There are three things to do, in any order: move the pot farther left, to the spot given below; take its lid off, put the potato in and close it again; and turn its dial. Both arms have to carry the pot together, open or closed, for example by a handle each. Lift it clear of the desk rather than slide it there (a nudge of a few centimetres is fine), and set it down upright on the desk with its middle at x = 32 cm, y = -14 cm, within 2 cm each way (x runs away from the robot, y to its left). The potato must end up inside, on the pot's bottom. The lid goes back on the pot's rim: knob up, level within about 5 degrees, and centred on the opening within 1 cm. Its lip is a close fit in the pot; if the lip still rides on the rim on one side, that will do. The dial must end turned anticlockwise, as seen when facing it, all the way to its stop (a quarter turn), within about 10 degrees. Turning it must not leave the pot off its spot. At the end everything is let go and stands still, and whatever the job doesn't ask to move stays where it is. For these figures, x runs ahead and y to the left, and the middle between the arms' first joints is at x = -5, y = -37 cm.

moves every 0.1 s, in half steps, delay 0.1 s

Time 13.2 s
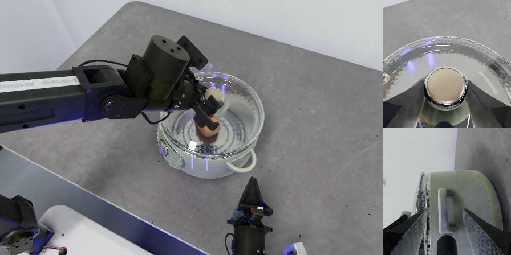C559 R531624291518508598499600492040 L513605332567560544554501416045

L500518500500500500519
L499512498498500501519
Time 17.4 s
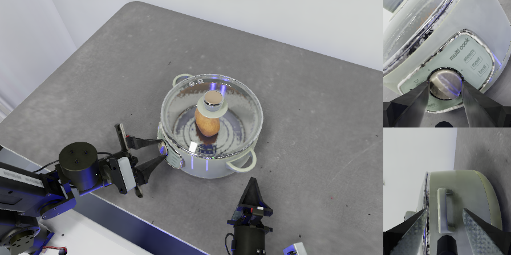C559 R531624291518508598499600492040 L483630315581527552525564428038

L501498497448486469490
L501500497436482461490
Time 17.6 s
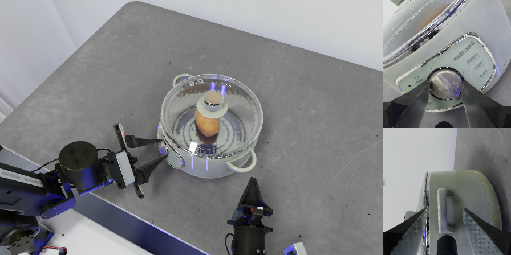C559 R531624291518508598499600492040 L483630315581528551533550420038

L501498497432480457490
L501498497425480453490
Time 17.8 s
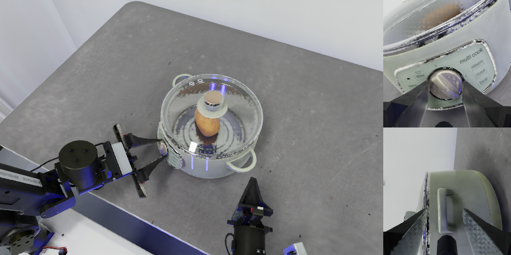C559 R531624291518508598499600492040 L483630315581528551544528415038

L502498499423480452490
L502498499423480452490
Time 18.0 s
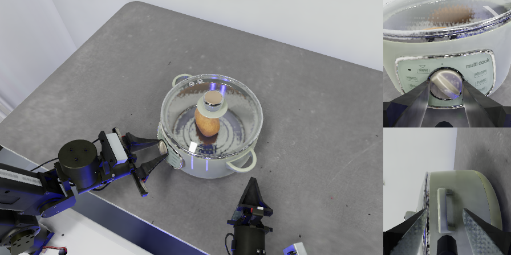C559 R531624291518508598499600492040 L483630315582528550552500415038

L501498497423478452490
L501498497426480455490
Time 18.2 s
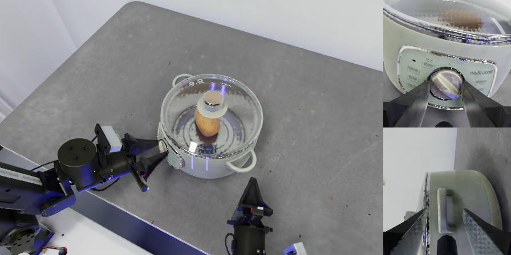C559 R531624291518508598499600492040 L483630315583528549556472422038

L501498497429480456490
L501498497439484464490
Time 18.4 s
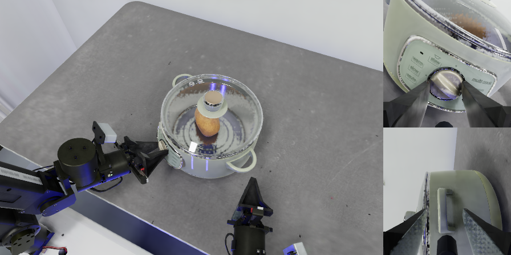C559 R531624291518508598499600492040 L483630315583527549555448435038

L502498499451488470490
L501498497472494482490
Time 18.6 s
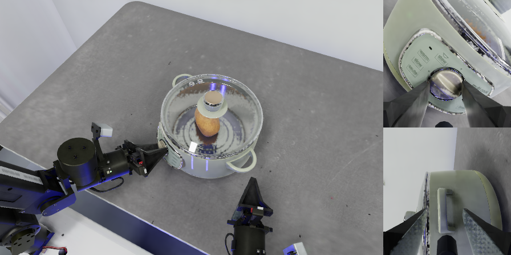C559 R531624291518508598499600492040 L483630315583527548552433448038

L501498497490498492490
L501498497490498493490
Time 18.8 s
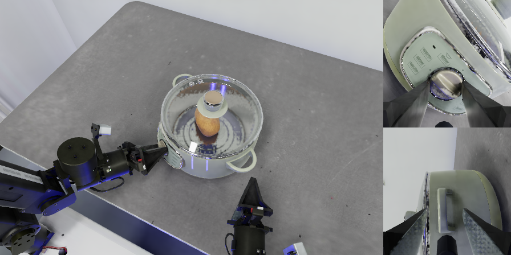C559 R531624291518508598499600492040 L483630315583527548552432448038

L501498497490498493490
L501498497491498495514
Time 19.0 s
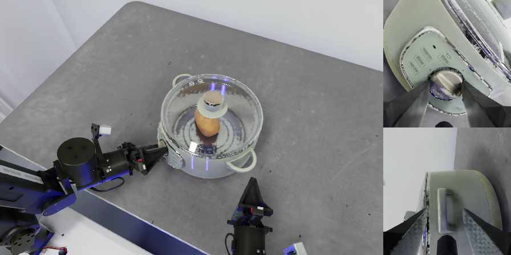C559 R531624291518508598499600492040 L483630315583527548552432449038

L501498497493500494514
L502498499497500497512
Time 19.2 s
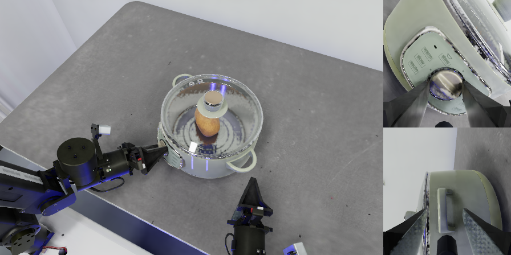C559 R531624291518508598499600492040 L484630314584526547549427453049

L498502501
L496504502
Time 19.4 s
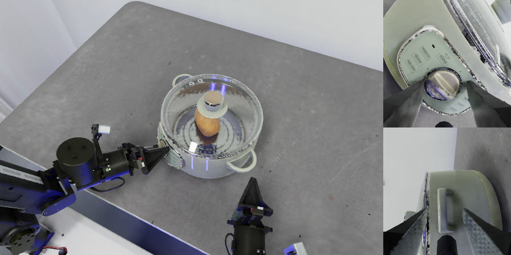C559 R531624291518508598499600492040 L484630314584526547549427453051

L498504501
hold
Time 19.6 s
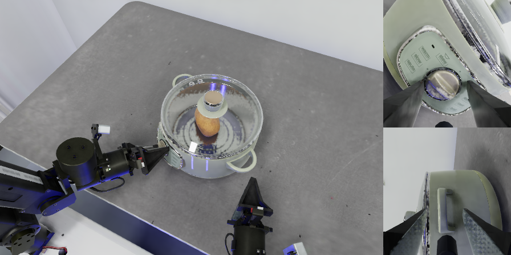C559 R531624291518508598499600492040 L484630314584526547549427452051

L487500495
L473494490
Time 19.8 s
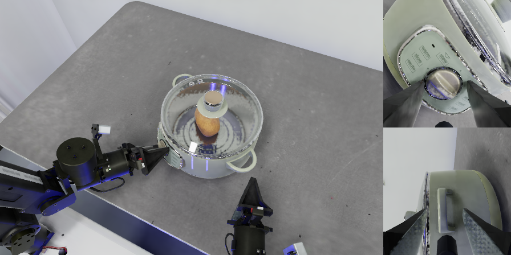C559 R531624291518508598499600492040 L483629314584526547549428452051

L461496511493502499489
L454500534487506495489
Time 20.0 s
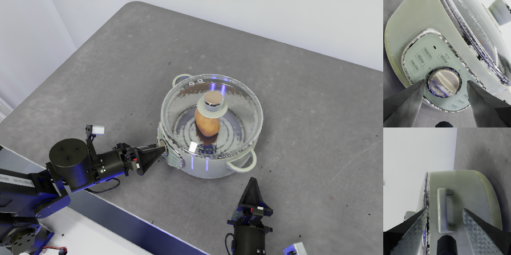C559 R531624291518508598499600492040 L479628315583526549550427453046

L451496565478510490493
L450484587473514484500
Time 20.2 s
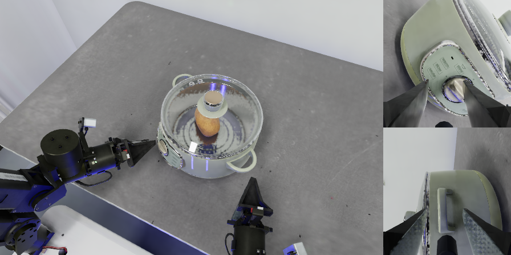C559 R531624291518508598499600492040 L473629322584527547548423458040

L466478604469516477500
L485474606468518473500
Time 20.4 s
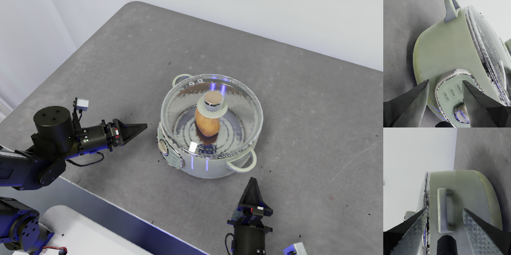C559 R531624291518508598499600492040 L469627333587526541541416464040

L513472609464516466500
L533474608458516462500
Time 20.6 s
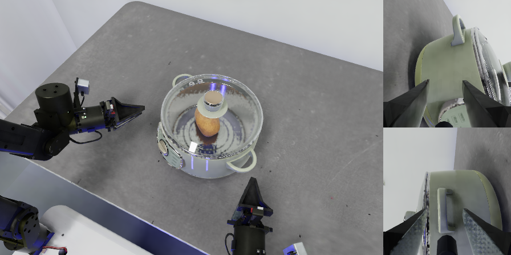C559 R531624291518508598499600492040 L470625345591521535531409472040

L562478590457516458500
L580478573458514458500
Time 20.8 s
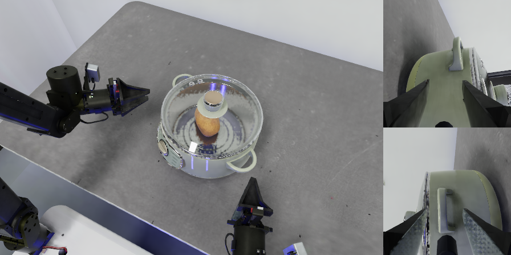C559 R531624291518508598499600492040 L475624355595513529519403484040

L571482544467510467500
L548484526477508475500
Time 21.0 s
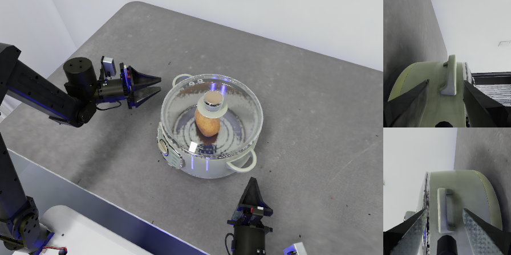C559 R531624291518508598499600492040 L483623360597505523507400495040

L520490515488502488500
L507496506494500496500
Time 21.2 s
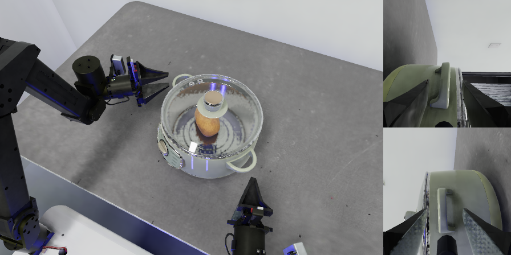C559 R531624291518508598499600492040 L485622361598502522502400499040

hold
hold
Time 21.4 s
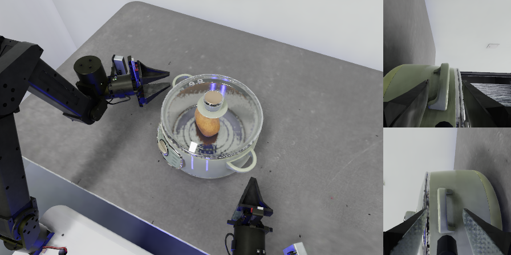C559 R531624291518508598499600492040 L485622361598502522502400500040

hold
hold
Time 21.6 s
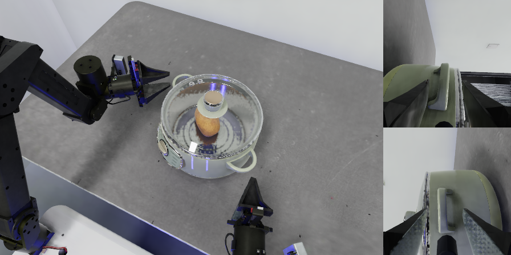C559 R531624291518508598499600492040 L485621361598502522502400500040

hold
hold
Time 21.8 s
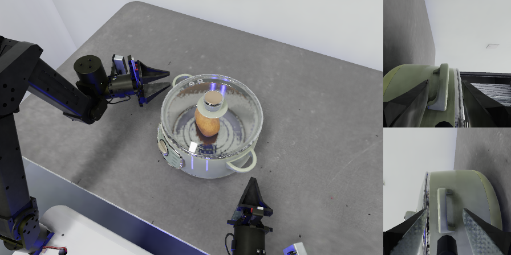C559 R531624291518508598499600492040 L485621361598502522502400500040

R501500511 L510502502
R501500522 L520502504
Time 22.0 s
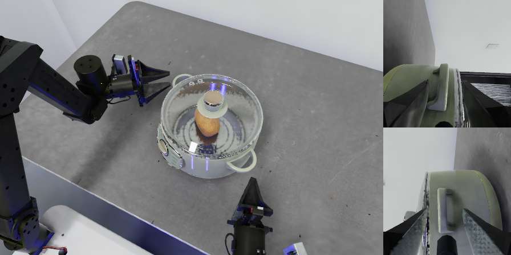C559 R531624292519508598499600492040 L487621362598501522501400500040

R501500539503498501500 L535504510
R501500550 L546506514
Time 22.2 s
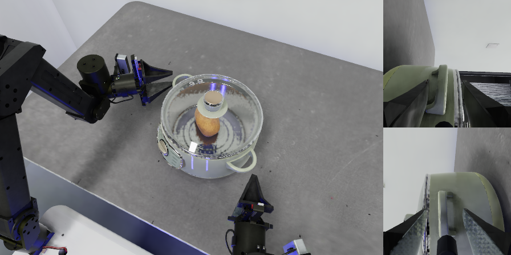C559 R531624295519508598499600492040 L489621362598501521501400499040

R499496547504496500500 L539506513
R499496536 L528506509
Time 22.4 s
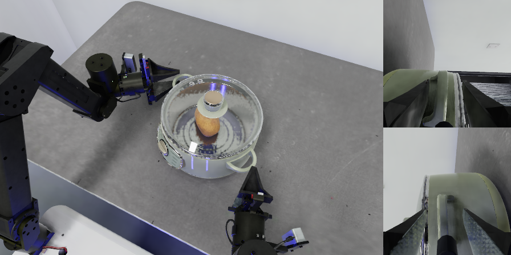C559 R532624299519507598498600493040 L494621363598501521501400500040

R498498519504496498460 L512506508500498500460
R497498508502498499460 L503506503500498500460
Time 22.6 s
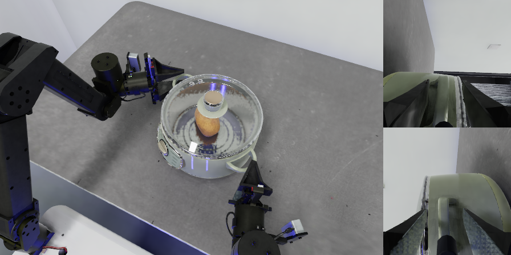C559 R532624301518506598498600494025 L495622364598501521501400500025

R497496503502498499475 L499504503500500500476
R497502503499498498489 L499500503502500499489
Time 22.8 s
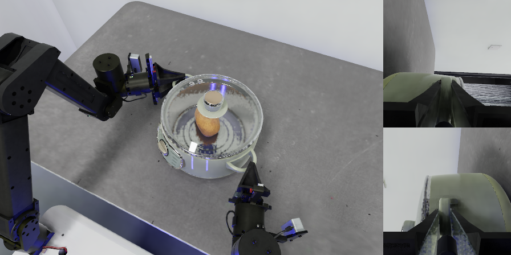C559 R532624302518506598498600495012 L495622364598502522502400500012

R496502502499498498488 L499500503502500499489
R496500502499498498488 L499498503502498499489
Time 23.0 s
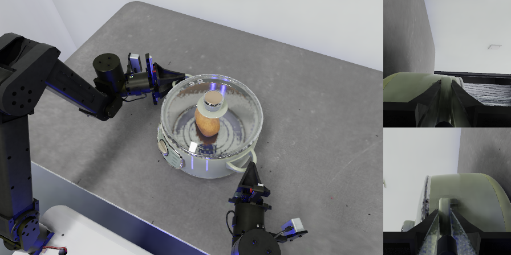C559 R532624302518506598498600495012 L495622364598502521502400500012

R497492503 L499490503
R497484503 L499482503
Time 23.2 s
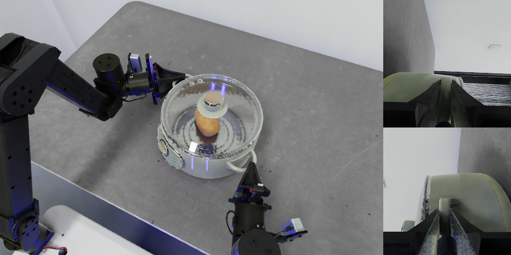C559 R532624302518506598499600494012 L495622364598502521502400500012

R496464502 L499464503
R496444502 L499444503
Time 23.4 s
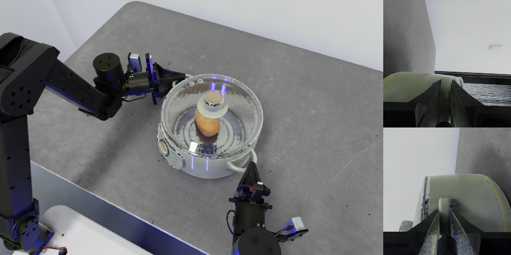C559 R532623301518509598501600490012 L495622364598504521503400502012

R495440503509498505490 L499438503505500497490
R495440504513500505490 L498434505510500493490
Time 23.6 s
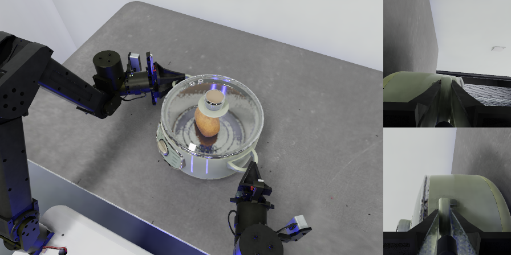C559 R532622301517513598502599486012 L495622363598507521506400506012

R496444506516500506490 L499436507514498491490
R494446507519500507490 L502438508515498489490
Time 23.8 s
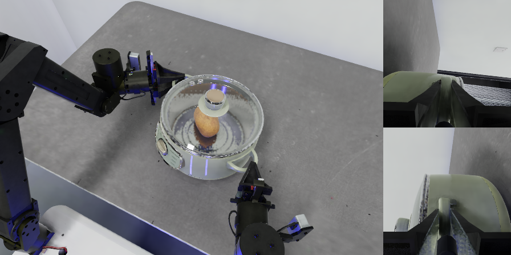C559 R532622301517515597503599485012 L495621363597508521507400507012

R495446509521502508490 L502440508515498489490
R495446509521502508490 L500440509516498488490
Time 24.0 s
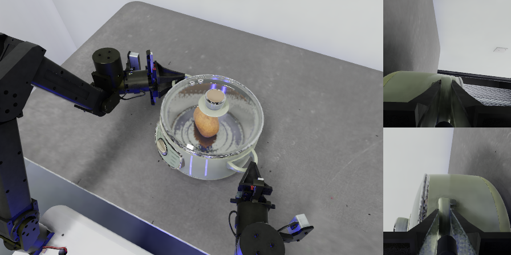C559 R532622301517515597503599484012 L495621363597508521507400507012

R495444509521502508490 L500440509516498488490
R495444509521500508490 L502440508516498488490
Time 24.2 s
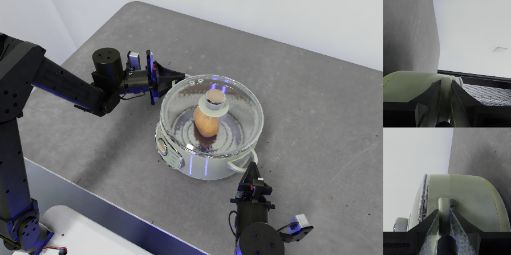C559 R532622301517514597503599485012 L495621363597507521506400507012

R496450506519500509490 L502446508515500491490
R498458505518500509490 L503460505513500494490
